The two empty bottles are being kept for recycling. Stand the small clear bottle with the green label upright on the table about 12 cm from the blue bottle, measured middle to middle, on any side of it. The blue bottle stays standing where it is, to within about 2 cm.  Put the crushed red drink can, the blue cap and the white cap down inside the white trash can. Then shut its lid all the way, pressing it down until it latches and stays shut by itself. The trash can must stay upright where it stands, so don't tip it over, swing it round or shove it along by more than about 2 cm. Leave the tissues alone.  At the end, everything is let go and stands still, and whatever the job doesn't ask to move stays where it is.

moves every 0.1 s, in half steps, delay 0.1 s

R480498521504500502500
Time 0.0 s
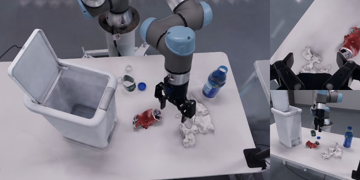C561 R535689328505594467570473434086

R429496578516500504500
R366494655528500506500
R325494720540500505500
R322502745543500505500
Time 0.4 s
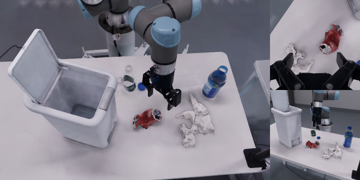C561 R519689346502598478571483432086

R350510728539500503500
R400510662526502502500
R454504578511502501500
R490500519
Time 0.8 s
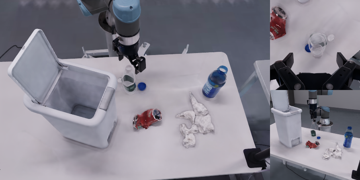C561 R495690382500600500571500429086

hold
hold
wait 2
R500510500500500500475
R500522500500500500475
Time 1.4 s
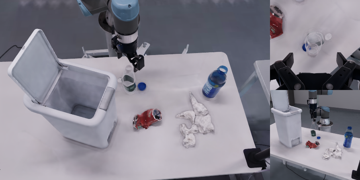C561 R494690383500600500570500429086

R500532500500500500476
R500530500500500500493
R500526500
R500520500
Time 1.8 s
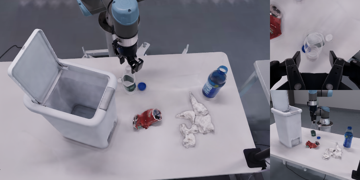C561 R494695383500600500570500429061

R500514500
R500508500
R500504500500498500460
R500502500500498500460
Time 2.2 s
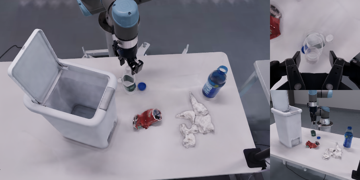C561 R494697383500600499570500429061

R500502500502500501460
R500502500502500501460
R500500500500500500472
R500500500500500500474
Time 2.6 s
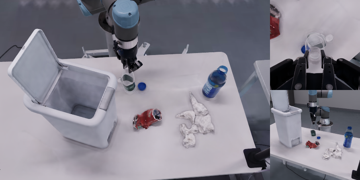C561 R494697383500600500571500429025

R500500500500500500474
R500500500500500500474
hold
hold
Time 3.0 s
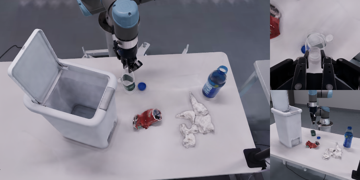C561 R494697383500600500571500429025

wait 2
R500488500
R500476500
R501466498
R501466498
R501466498
R500468500
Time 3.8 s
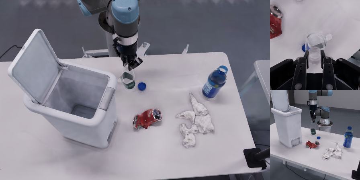C561 R494692383500600500571500429025

R501480498
R500492500
hold
hold
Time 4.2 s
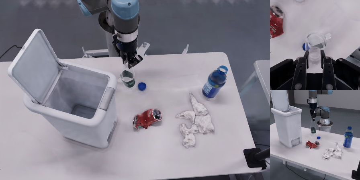C561 R494689383500600500571500429025

R522500498
R576502497
R654504500
R722506516
R760508543
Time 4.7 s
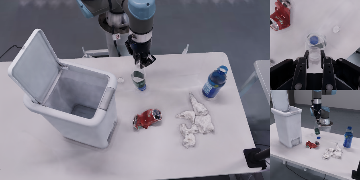C561 R511689383500600500571500429025

R769510573
R749512594
R702510593
R631508569
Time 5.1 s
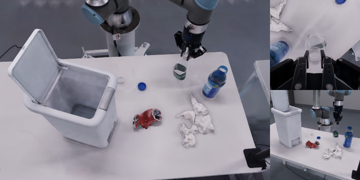C561 R557691396500600500571500430025

R559502534
R516500508
hold
hold
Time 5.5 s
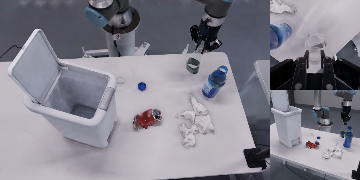C561 R569692403500600500571500429025

hold
R500510500
R500520500
R500526500
R500524500
R500516500
R500512500
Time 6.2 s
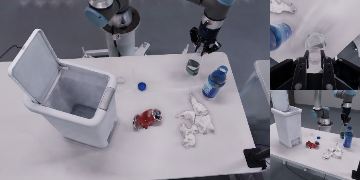C561 R569695403500600499571500429025

R500510500
R499510502
R499508502
R499506502502500501536
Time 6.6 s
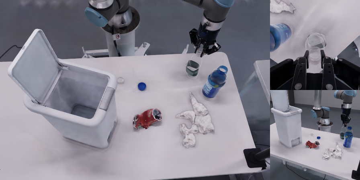C561 R569697403500600500571500429025

R500504500500500500536
R500502500500500500536
R500500500500500500528
R500500500500500500515
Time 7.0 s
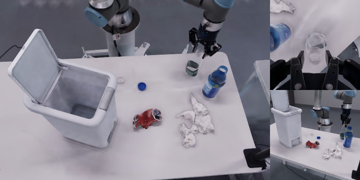C561 R569697403500600500571500429053

hold
hold
hold
hold
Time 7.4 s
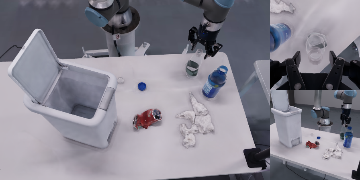C561 R569697403500600500571500429061

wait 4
R499488502
R499476502
R500464500
R501464498
R501472498
R500484500
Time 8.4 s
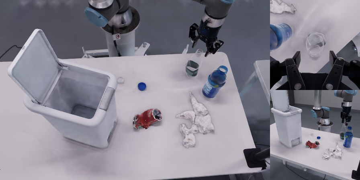C561 R569692403499600500571500429061

R500494500
hold
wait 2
R480518483
R418568445
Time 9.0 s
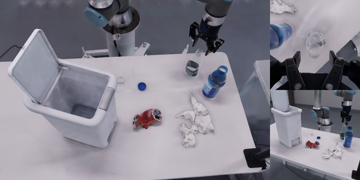C561 R569691403500600500571500429061

R332632407
R258676401
R328622441
R320614468
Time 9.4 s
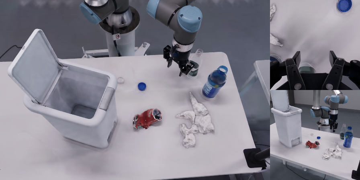C561 R539713388500600499571500429061

R329602489
R317606496
R417548503
R478512502
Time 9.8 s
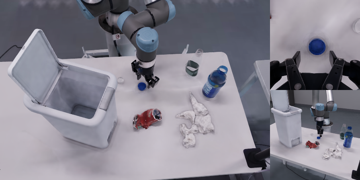C561 R511730386500600499571500429061

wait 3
R502510501
R500516500
R501520498
R501518498
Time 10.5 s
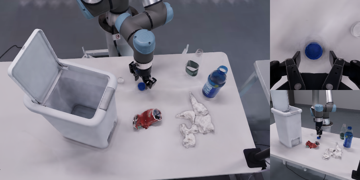C561 R509733386500600500571500429061

R501518498
R500516500
R500514500
R500512500
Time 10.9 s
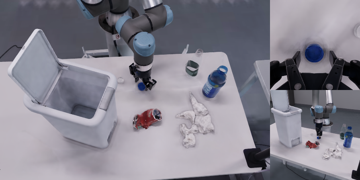C561 R510735386500600500571500429061

R501512498
R501508498
R500506500
R500504500501500498460
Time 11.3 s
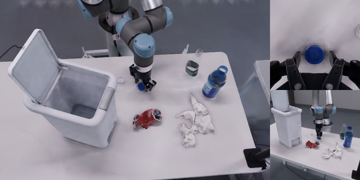C561 R510737386500600500571500429061

R500502500501500498460
R500502500500500500460
R501500498500500500460
R501500498500500500461
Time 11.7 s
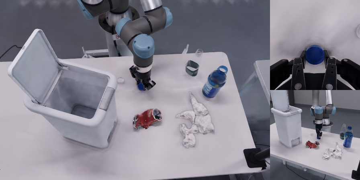C561 R510738386500600500571500429038

R500500500500500500461
R500500500500500500461
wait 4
R498488499
R498476499
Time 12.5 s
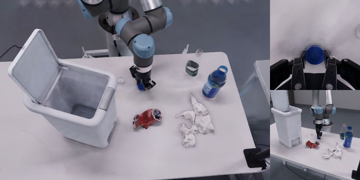C561 R510737386500600500571500430038

R501472498
R501484498
R501496498
hold
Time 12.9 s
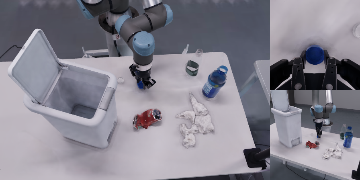C561 R509734386500600500571500429038

hold
R493468478496500498490
R472384429489496492490
R428266380476492485490
R438310408481494490490
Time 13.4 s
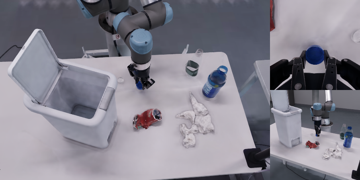C561 R506722378503600496572495431038

R401258423473494490490
R370222454472492494490
R381246460472492492490
R397296502479494498490
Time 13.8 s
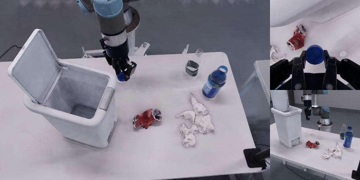C561 R487675364510597479574479436038

R429364514485496499490
R439378513487498500490
R484470505
hold
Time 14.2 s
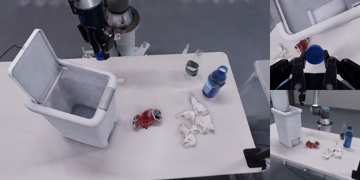C561 R475652366511595471575473440038

hold
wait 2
R497498496501498503490
R489488483504498505490
R477476467511496508490
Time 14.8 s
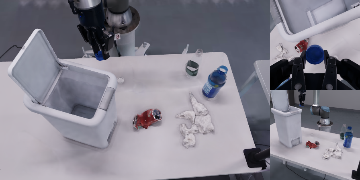C561 R474651365511595472576474440038

R463464451519494512490
R454462446522492514490
R448462445525490513490
R447468451525490513490
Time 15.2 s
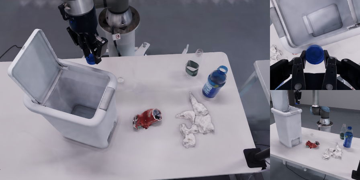C561 R468645357504598483580486441038

R449474459522490509490
R459482471519494508490
R471490482512496504490
R487496491505498503490
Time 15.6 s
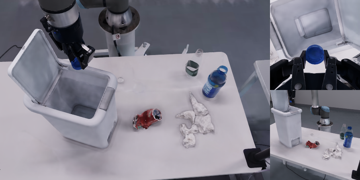C561 R459640350499600496583498444038

R496500498
hold
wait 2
R499544488506500501490
R498652465517502502490
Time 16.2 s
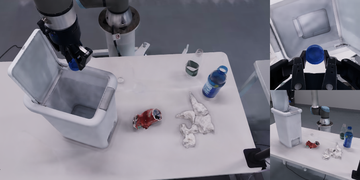C561 R458641349498600498584500445038

R496786452531502505490
R494730468525502504490
R492754494528502503490
R490750519528502503490
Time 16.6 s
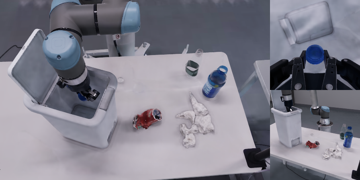C561 R458679343496599512583510445038

R491722522525502504490
R493624521514502503490
R496542507
R498534508
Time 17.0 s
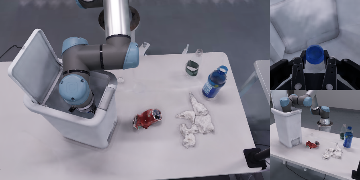C561 R456712346494597525582519446038

hold
hold
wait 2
R500498500500500500523
R500496500500500500523
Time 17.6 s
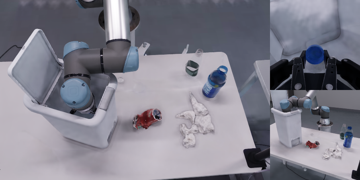C561 R456714347494596526582519446038

R500496500500500500523
R500496500500500500517
hold
hold
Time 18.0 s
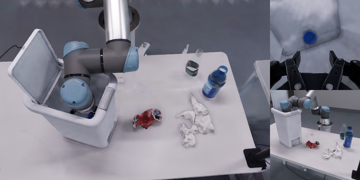C561 R456714347494596526582519446061

R499496497
R499496497
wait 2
R505422482489502499500
R512244465468506497500
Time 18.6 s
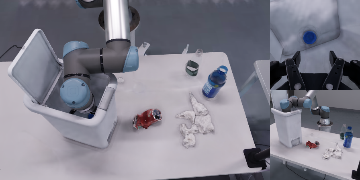C561 R456713347495597526582519446061

R511260470471504496500
R512180499460506495500
R507246526469504495500
R506278523472504497500
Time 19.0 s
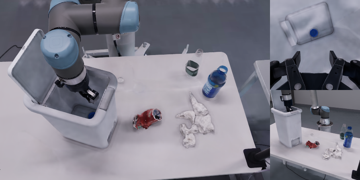C561 R458667344498600506580505441061

R502442513494500499500
hold
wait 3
R505500507498496499500
R515498531493486501500
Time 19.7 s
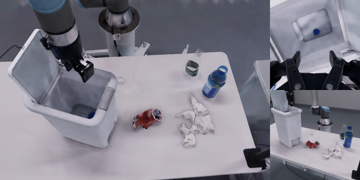C561 R458649346499600498580500440061

R531496562486470501500
R537500588479460505500
R535508596479456505500
R528514587481462506500
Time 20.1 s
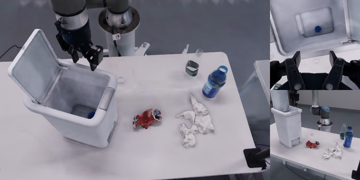C561 R463649357499599489589497455061

R517512561486474504500
R509506530492488502500
R501502507
hold
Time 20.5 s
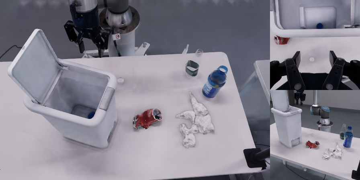C561 R466651367498598481595496469061

hold
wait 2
R504512500
R517552498504498500500
R535606498507498499500
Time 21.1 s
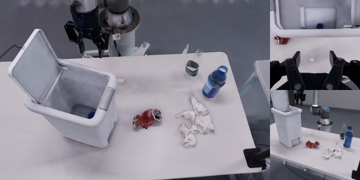C561 R467653367498598481595496470061

R550660504511496497500
R559698522513498498500
R561718543514496499500
R557724568516496499500
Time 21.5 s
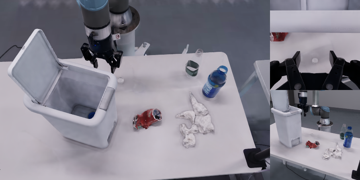C561 R475681369500599488596497471061

R546714588514496499500
R535692600513496500500
R522658600511496501500
R513618586511498501500
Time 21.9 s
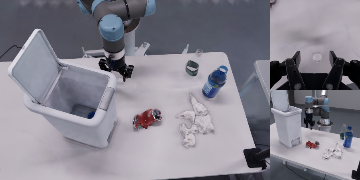C561 R483718385500600496596499473061

R506572557507500499500
R502532526
R502508505
hold
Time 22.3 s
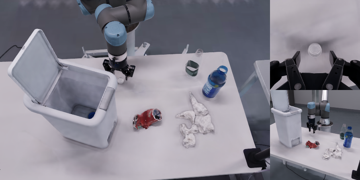C561 R484731394500600500597500474061

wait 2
R500508500
R500516500
R499520502
R499520502
R499516502
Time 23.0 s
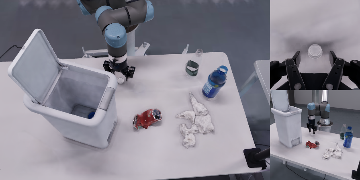C561 R484733394500600500597500474061

R499516502
R499514502
R499514502
R499512502
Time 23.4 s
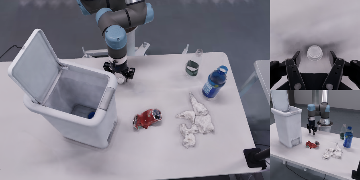C561 R484736394500600500597500474061

R499508502
R500504500
R500504500
R500502500500500500460
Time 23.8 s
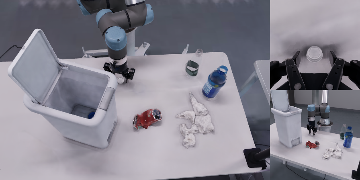C561 R484737394500600500597500474061

R500502500500500500460
R500500500500500500460
R500500500500500500460
R500500500500500500468
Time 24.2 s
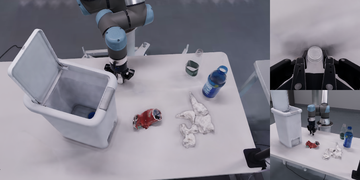C561 R484737394500600500597500474031

R500500500500500500468
R500500500500500500468
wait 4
R500488500
R500476500
